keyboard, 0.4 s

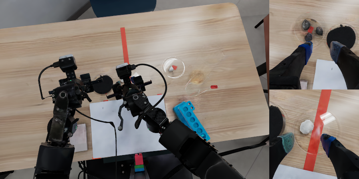R -33 709 212, -21 78 59, 94 0 35, 41. L -188 638 187, -12 89 45, 97 1 25, 28. Camera 748, 0 97 24, 100 0 0

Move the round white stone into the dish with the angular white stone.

R> a3 f9 w9 L> f1 x1
